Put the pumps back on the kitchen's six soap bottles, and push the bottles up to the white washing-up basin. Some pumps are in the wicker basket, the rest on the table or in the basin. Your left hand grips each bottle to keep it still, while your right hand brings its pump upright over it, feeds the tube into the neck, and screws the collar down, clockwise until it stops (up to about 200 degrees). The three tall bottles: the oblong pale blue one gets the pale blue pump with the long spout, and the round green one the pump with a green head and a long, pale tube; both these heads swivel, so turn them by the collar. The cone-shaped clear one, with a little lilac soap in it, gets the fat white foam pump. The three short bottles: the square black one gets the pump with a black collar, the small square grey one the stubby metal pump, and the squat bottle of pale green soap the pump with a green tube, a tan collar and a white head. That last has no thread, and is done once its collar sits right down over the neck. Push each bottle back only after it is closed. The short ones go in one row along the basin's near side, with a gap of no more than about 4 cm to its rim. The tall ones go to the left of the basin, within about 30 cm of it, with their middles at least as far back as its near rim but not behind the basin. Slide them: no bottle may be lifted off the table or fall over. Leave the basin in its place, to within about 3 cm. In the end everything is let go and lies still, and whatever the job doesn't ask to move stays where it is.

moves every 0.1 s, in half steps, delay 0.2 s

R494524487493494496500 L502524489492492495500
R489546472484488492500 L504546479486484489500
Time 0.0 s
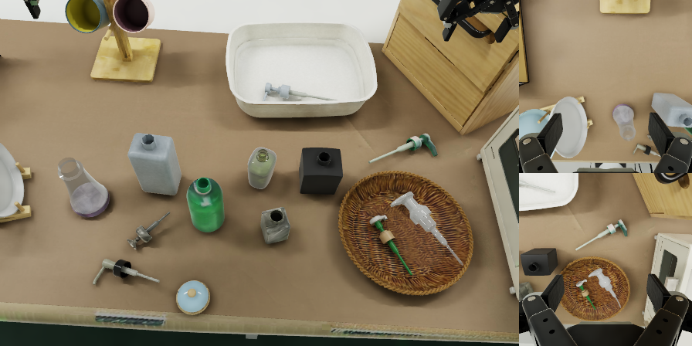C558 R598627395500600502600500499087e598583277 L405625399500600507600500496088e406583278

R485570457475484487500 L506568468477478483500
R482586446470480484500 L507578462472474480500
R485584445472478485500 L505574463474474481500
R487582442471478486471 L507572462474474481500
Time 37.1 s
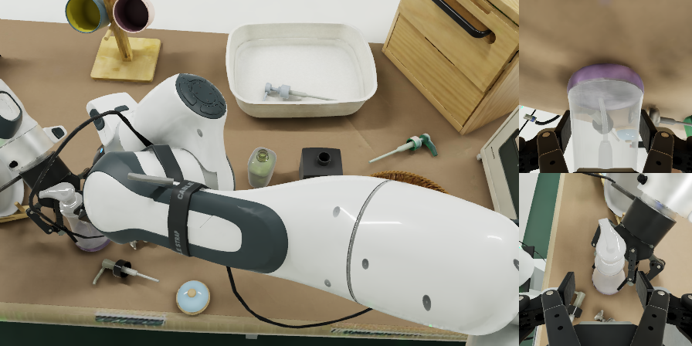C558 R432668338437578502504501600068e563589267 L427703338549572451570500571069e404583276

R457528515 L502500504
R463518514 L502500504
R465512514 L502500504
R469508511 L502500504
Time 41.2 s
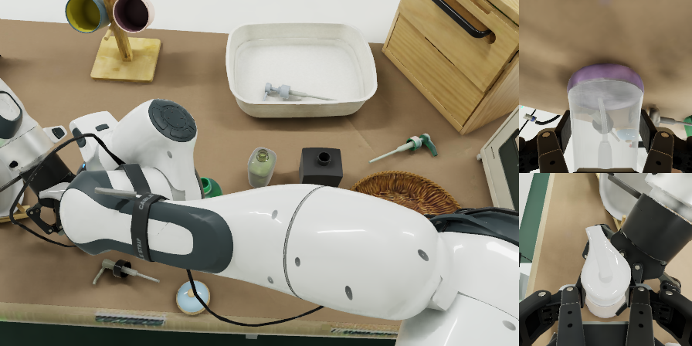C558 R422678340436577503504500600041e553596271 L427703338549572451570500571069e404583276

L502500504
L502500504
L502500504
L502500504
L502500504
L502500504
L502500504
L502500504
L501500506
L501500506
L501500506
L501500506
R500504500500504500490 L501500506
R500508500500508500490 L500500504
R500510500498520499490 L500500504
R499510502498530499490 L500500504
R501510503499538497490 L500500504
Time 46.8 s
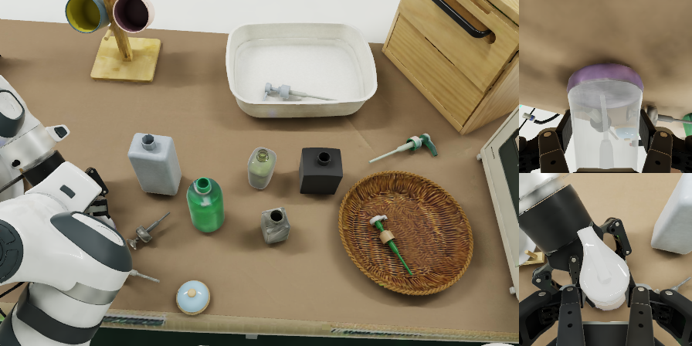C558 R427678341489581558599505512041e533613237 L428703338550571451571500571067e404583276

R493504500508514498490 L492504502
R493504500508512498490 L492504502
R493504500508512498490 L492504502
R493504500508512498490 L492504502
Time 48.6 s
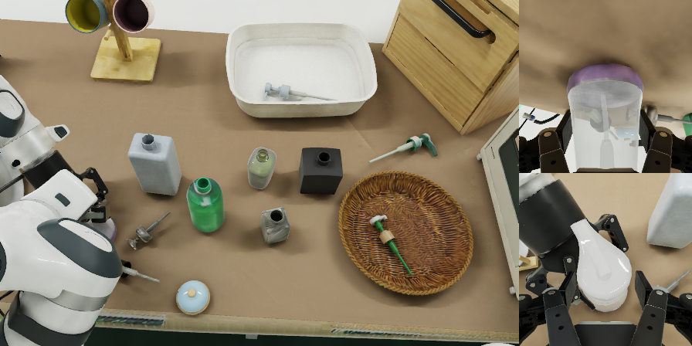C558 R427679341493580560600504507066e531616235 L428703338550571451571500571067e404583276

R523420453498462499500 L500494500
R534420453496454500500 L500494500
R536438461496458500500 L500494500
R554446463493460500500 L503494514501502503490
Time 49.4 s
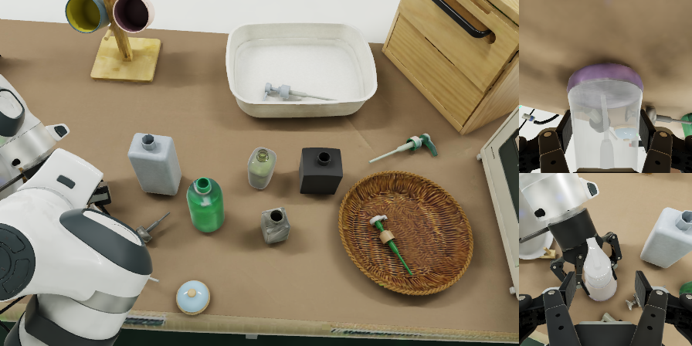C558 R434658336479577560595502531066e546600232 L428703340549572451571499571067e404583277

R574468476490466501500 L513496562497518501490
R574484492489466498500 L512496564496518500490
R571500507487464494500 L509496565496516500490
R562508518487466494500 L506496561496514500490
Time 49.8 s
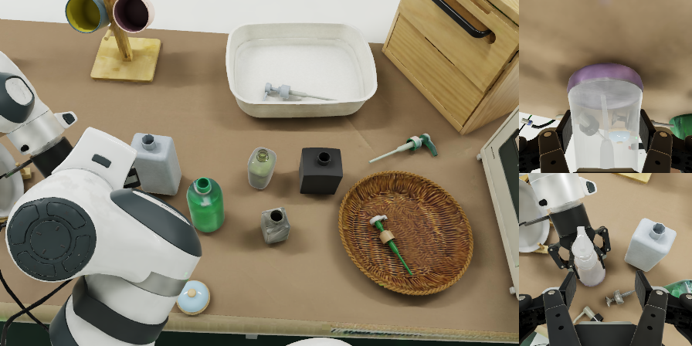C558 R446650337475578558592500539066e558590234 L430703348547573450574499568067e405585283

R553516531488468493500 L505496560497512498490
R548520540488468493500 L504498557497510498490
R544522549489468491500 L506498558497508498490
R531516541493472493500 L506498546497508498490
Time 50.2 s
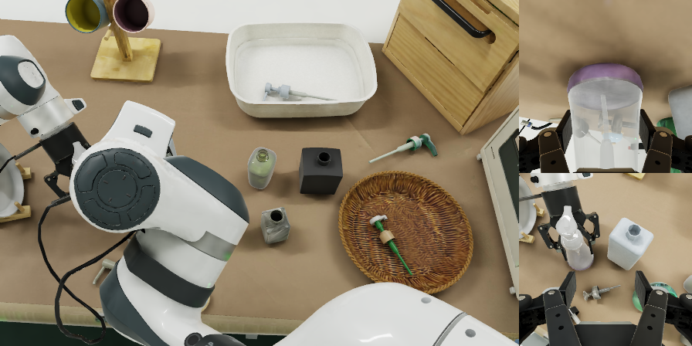C558 R457651344475582552588497547066e567585241 L431703356545573449575500566067e407588291

R530512543493474493500 L507498549497504498490
R529510544494474491500 L507498552497502498490
R535512553492472490500 L509498557497498498490
R527506540493476493500 L510498549
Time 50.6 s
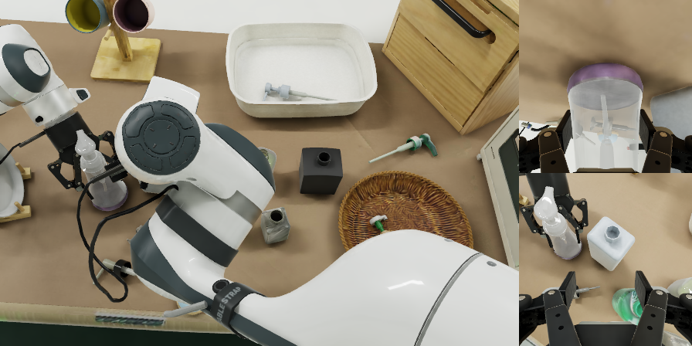C558 R465654354477584548584493553066e570583247 L431703362545573448576499565067e407591296

R529500544493476493482 L510498551496494500490
R528496546491476492482 L509498553496492500490
R532498554491474492484 L510498559497490498490
R526494545493478493500 L508498550497492498490
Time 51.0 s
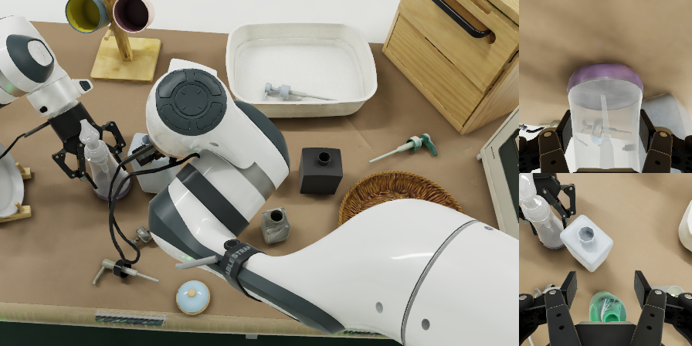C558 R472658362479587544580489559048e570583252 L432703369546573450574499567067e408593300

R529496551495478492500 L507498552497490498490
R530498554496478491500 L510498556497486498490
R533502564496478488500 L511498561497484498490
R524500555498480489500 L510498551497488498490
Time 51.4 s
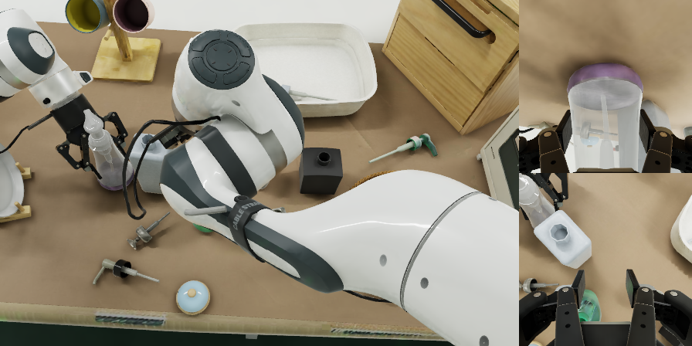C558 R479659371479590539575489565047e569584256 L432703375549573452571499571067e407595303

R526500559498480489500 L509498553497486498490
R527502562498478489500 L512498555497484498490
R533504571498476489500 L514498561498480499490
R525500561499480490500 L512500552498484499490
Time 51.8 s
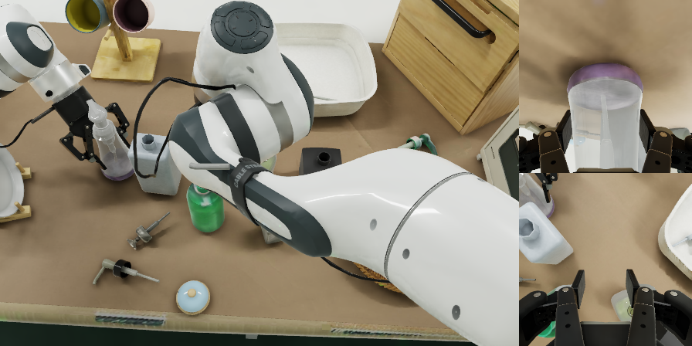C558 R486661379482592535570487570047e565586259 L434703381553572455565499576067e407598306

R528500565499480490500 L512500555498482499490
R527500566496478491500 L516500557498480499490
R531502574495476490500 L517500563498476499490
R525500565498480492500 L515500552498480499490
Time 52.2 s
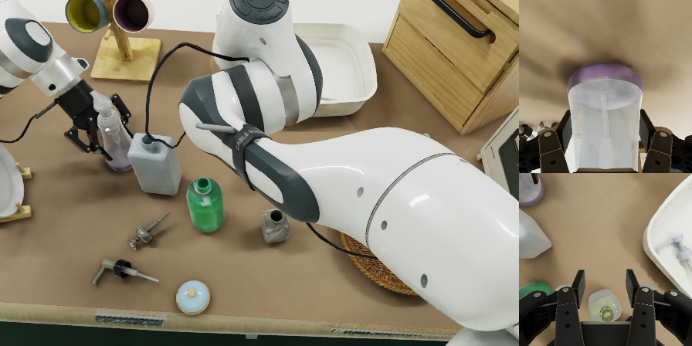C558 R494663389485594531565485575047e562589264 L435703388557572460557500582067e407600309

R526500568498480492500 L516500553498478499490
R526502568496478491500 L518500554500476500490
R530502576496476491500 L521500561500472500490
R524498567497480493500 L518500549500478500490
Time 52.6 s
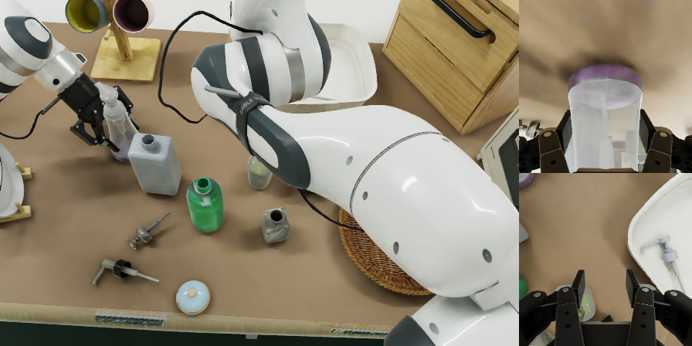C558 R501665398489595527559484579047e559593271 L437703394561572467548500588067e407601310

R526500571497480493500 L523500550498478499490
R528500572495478492500 L527500550498476499490
R531502579495476492500 L533500556500472500490
R523498569497478493500 L529500547500478500490
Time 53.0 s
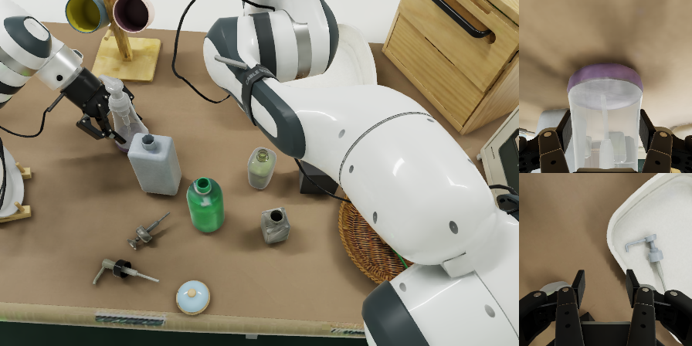C558 R509668407492597523553484583047e557598279 L439703401565572475536500593067e407601310

R523506572497478493500 L535500546499476502490
R525512573495476492500 L537500547498472499490
R528516579494476494500 L542500550498468499490
R518510566498480496500 L534500536498478499490
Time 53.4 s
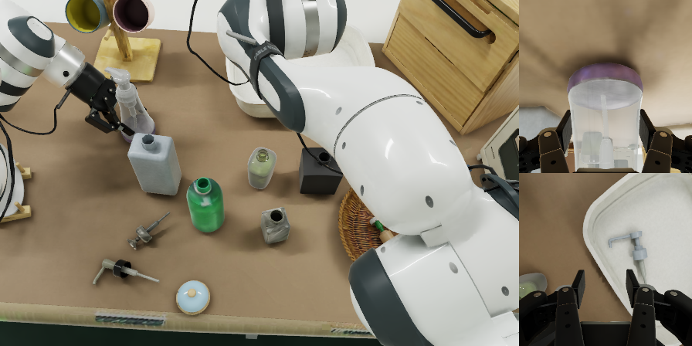C558 R516670416495598519546485588047e556604289 L442703408568572484523500597067e408602311

R516524565498480496500 L536500532500478500490
R510538559496478495500 L540500535500474500490
R512550560494474494500 L545500538500470500490
R507540552496478495500 L540500527498476499490
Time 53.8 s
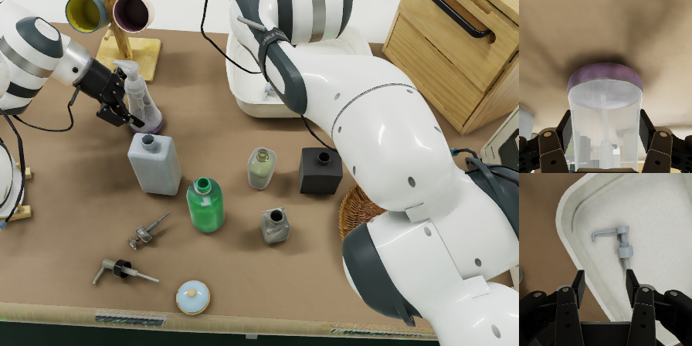C558 R522675424497599515540487591047e557612298 L446703414569572494510500600067e410602311

R511544554498478496500 L546500529498472499490
R508546555496478495500 L550500537498466499490
R503536547497480498500 L546500529498470499490
R495518537500484500500 L555500532498468499490
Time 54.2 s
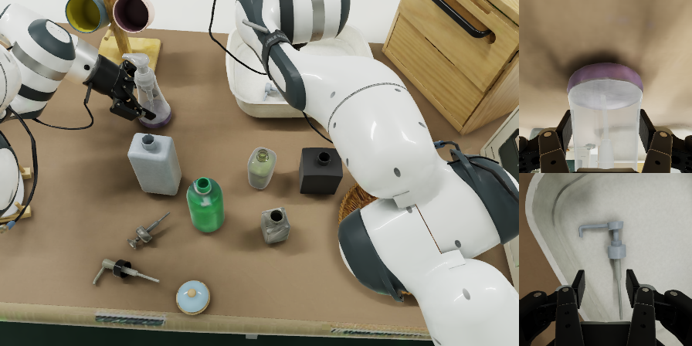C558 R526685430501599511532490594047e559621307 L451703420570572504494500600067e412602311

R490502527503488502500 L559500537498464499490
R483486515504490505500 L565500546500458500490
R480478509504490505500 L571500552499456502490
R482476505501490506500 L572500555498456499490
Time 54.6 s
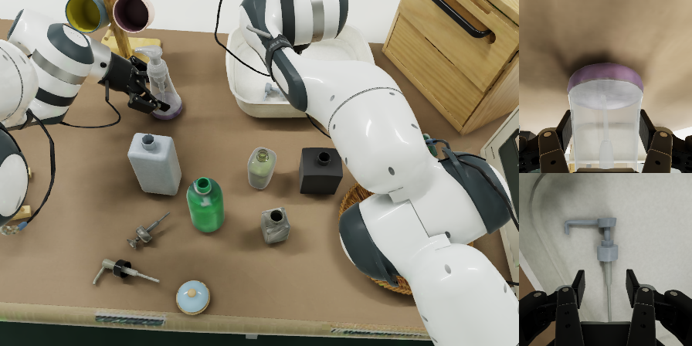C558 R528690434503600510529490595047e561628312 L457703428568572517476499597067e415602310

R485480505501492506500 L568500557498460499490
R490486505502494504500 L550500544498472499490
R497494505 L542500546498476499490
L537500547499478497490
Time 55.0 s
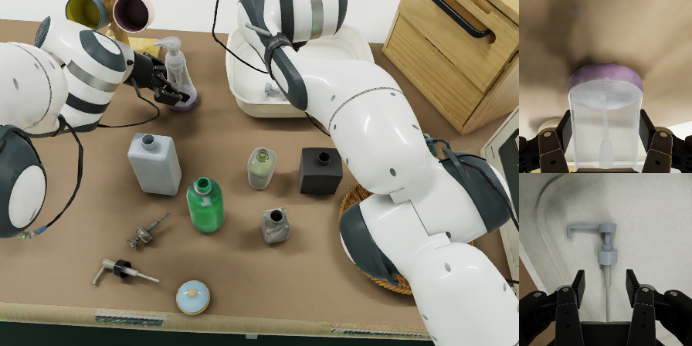C558 R526687434501599510527490596047e562629313 L466703434562572530456500590067e420603310

L536500549501480498490
L537500547501482498490
L535500541501486498490
L531500536501488498490
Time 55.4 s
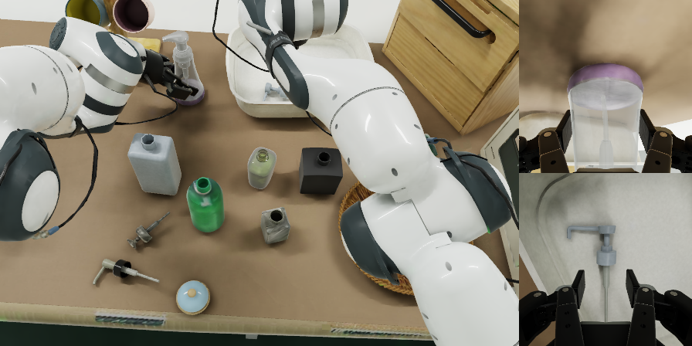C558 R526687434500599510526490596047e562629313 L469703439558573536447500585067e423604311

L528500534501490498490
L526502533501490498490
L526502530501492498490
L526502530501492498490
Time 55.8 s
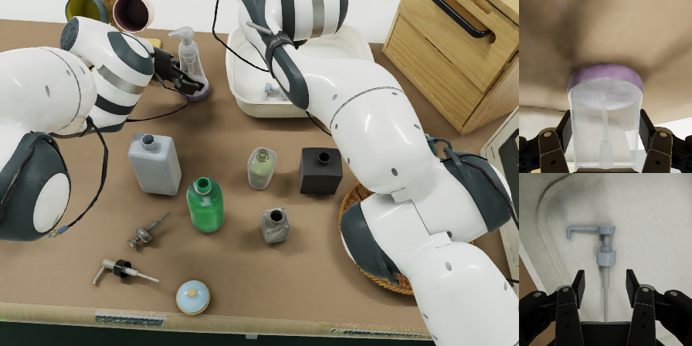C558 R525687434500599511526489596047e562629313 L471703443556573540442500581067e425606312

L523502524
L519502519
L516502515
L516502512
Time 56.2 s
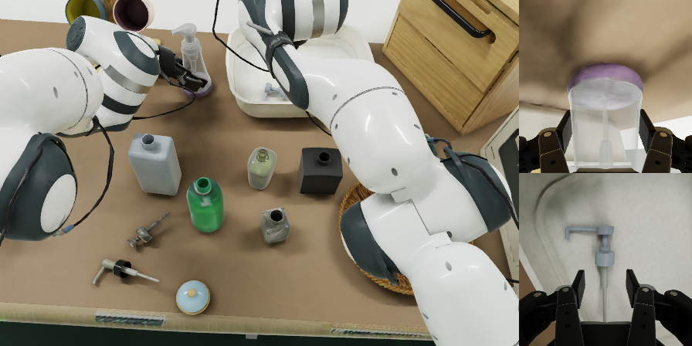C558 R526687435500599511526489596047e562629313 L472703445555572542439501579067e426608313

R498498496 L514502511
R498498496 L514502509
R498496496 L510502506
R499496497 L507502504
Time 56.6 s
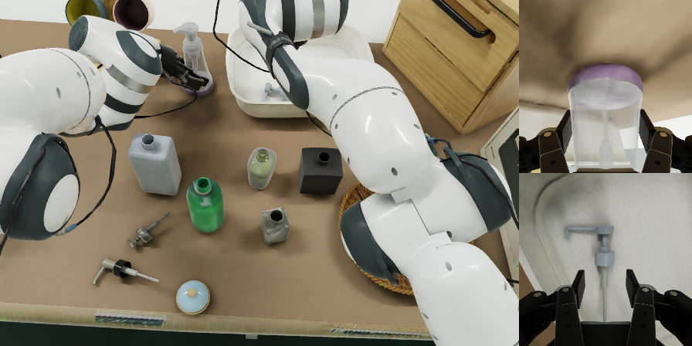C558 R526688435500599511526489596047e562629313 L474703446555572542439500579067e427608314

R499496497 L503502502
hold
hold
hold
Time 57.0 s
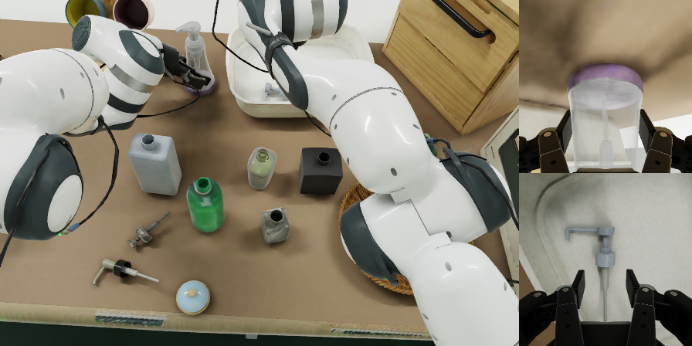C558 R525688435500599511526489596047e562629313 L474703447555572542439500579067e427609314

hold
hold
hold
hold
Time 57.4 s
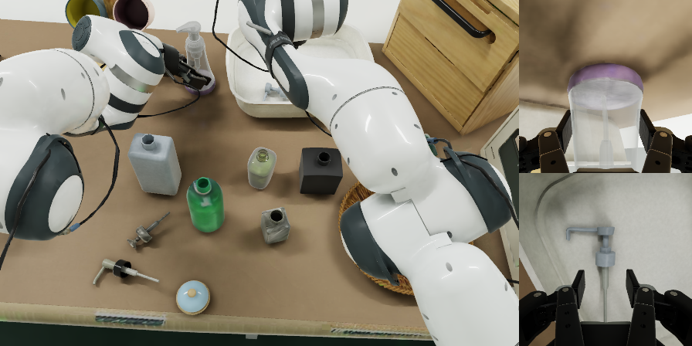C558 R525687435500599511526489596047e562628313 L474703447555572542439500579067e427609314

hold
R502526504 L499502497500500500520
R503552507497500501500 L499502497500500500520
R504578509 L499502497500500500520
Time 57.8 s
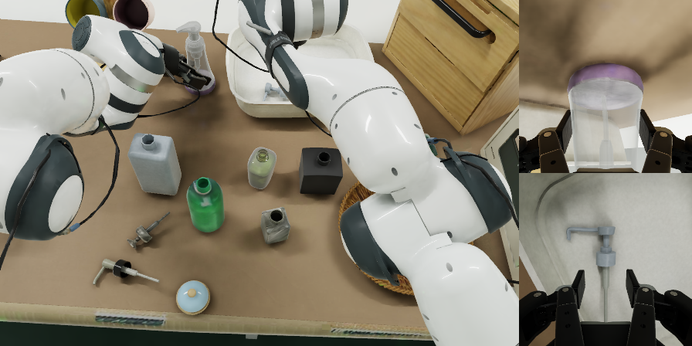C558 R525688434500599511526489596047e561628313 L474703447555572542439500579067e427609314

R500596514 L499500497500500500515
R500596519 L495486497
R500588519 L492474495
R500570519 L476452482
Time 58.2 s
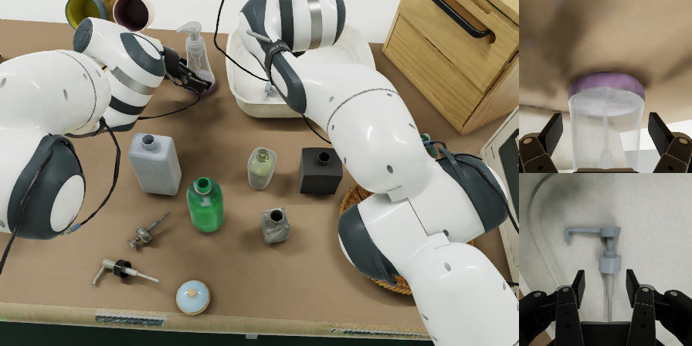C558 R526698434500600509527492596047e561630313 L474705446555572542439501579087e428609315

R500552519 L464432468
R499534516 L452416453
R499524516 L447408438
R499516516 L456424439
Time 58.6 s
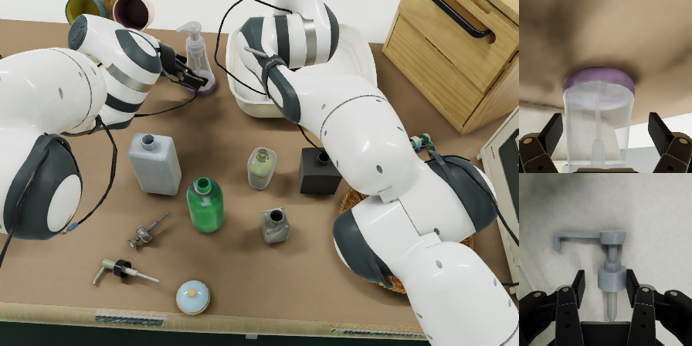C558 R526707435500600509527491596047e560633314 L470700447554572544437500578087e426607312

R500512514 L454428431497508501500
R500512514 L451432424497510501500
R500512514 L457444430499510502500
R500512514503496502460 L455444417500518500500
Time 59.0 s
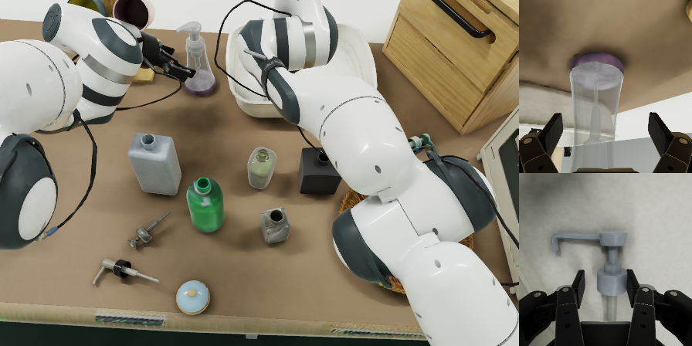C558 R526708435500600509527491596047e560633314 L464690442555571544437500578087e423600306

R499510513503496502460 L453446406501524498500
R500510512502498501460 L451446398500530496500
R499508509501498503468 L446448390503534495500
R499508509502500501468 L448448384503536495500
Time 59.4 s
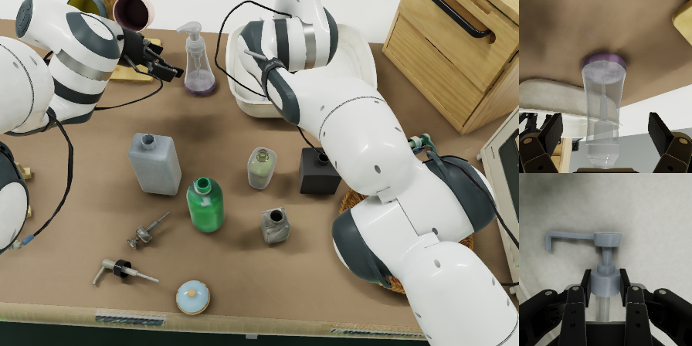C558 R526708436500600510526491596033e560633314 L459683434559569541442501582087e418594299

R500508507500500500468 L450452381506536494500
R500508507 L464462399505530496500
R500508504 L465468398505532496500
R501508503 L466472393507534497500
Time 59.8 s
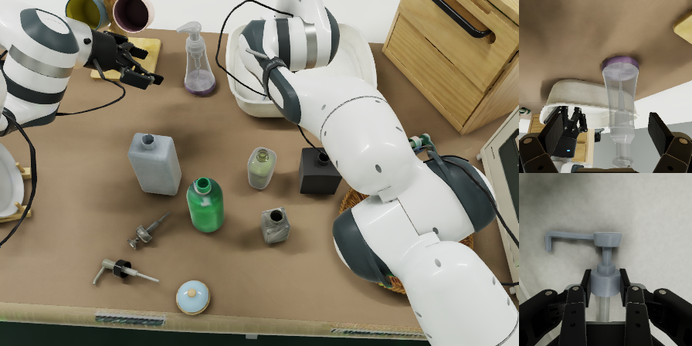C558 R526708436499599510526490596033e560634314 L451677423568565533454502589087e412589292

R500508500 L461472386508538495500
R499508497 L467476406507530497500
R500508496 L466480400507532497500
R502508494 L469484393508534495500
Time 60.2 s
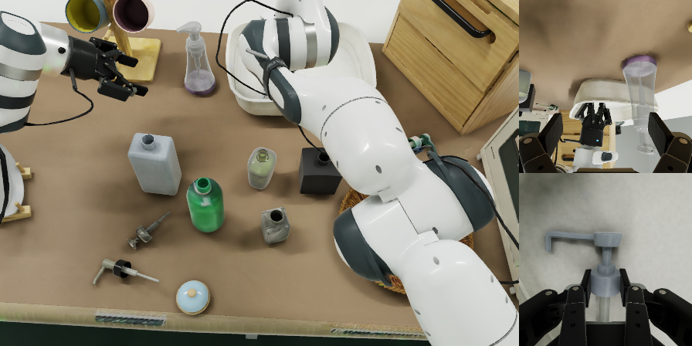C558 R526708438499599511526489596033e560635315 L447674412575562525467501594087e408586287

R501508491 L468488385508538495500
R501508491 L467500380509540496500
R501508491 L469508376508542498500
R501508491 L473514381507542500500
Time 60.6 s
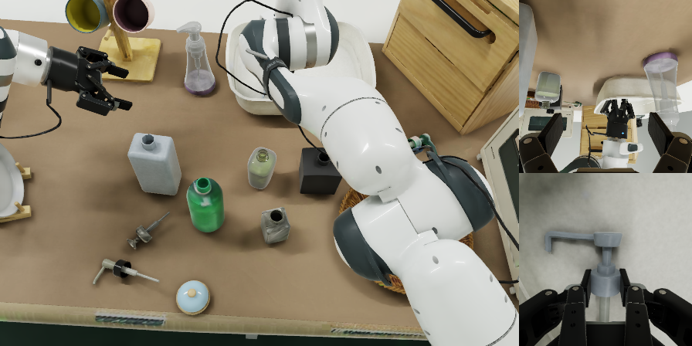C558 R525708438499599511525489596033e561635315 L443674401580558515482499598087e406585283

R501508491 L482532387503542502500
R501508491 L489542398501538506500
R501508491 L494546409501536506500
R501508491 L494542423501530506500
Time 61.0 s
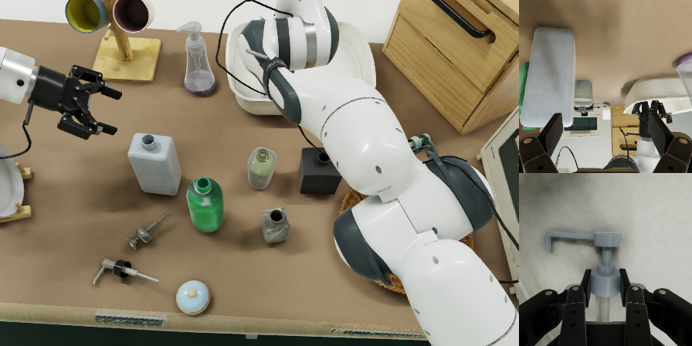C558 R525708438499599511525489596033e561635315 L440678388582557502500498600087e404584282

R501508491 L496540439500526507500
R501508491 L496536450499522509500
R501508491 L498532458499518509500
R501508491 L502526463498518506500
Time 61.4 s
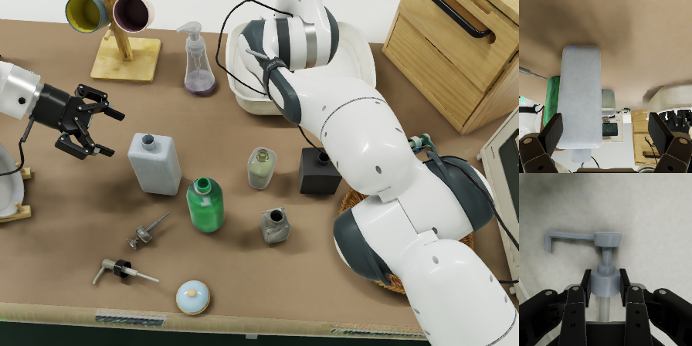C558 R525708438499599511525489596033e561635315 L440684380580559493510498599087e404585282

R501508491 L503524466498516506500
R501508491 L503522469498516506500
R501508491 L503520469498514506500
R501508491 L502518471498514506500
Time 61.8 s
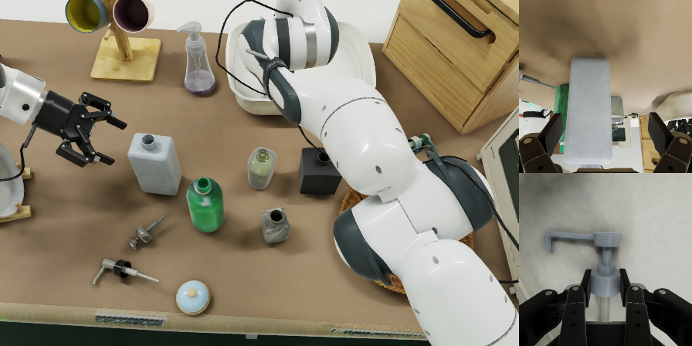C558 R525708438499599511525489596033e561635315 L440688378579561490514499599087e404585284

R501508491 L501516472498514506500
R501508491 L500512474501512506500
R501508491 L499506476501510506500
R501508491 L499504478500510504500
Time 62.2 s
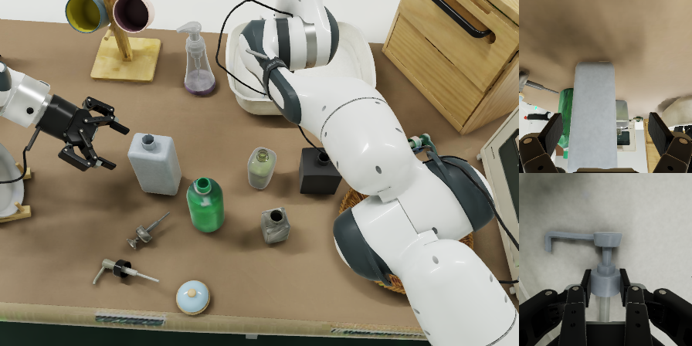C558 R525708438499599511525489596033e561635315 L441690377578561487516500599087e405585285

R501508491 L498502480500510504500
R501508491 L498502480500508504500
R501508491 L498502480501508503500
R501508491 L499498483501508503500
R501508491 L499496487
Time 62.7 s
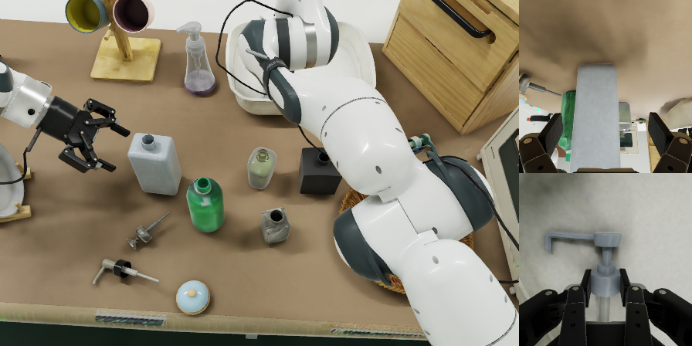C558 R525708438499599511525489596033e561635315 L441691376577562486518500598087e405586285

R501508491 L496494491
R501508491 L496492495
R501508491 L497492498
R501508491 L497494498
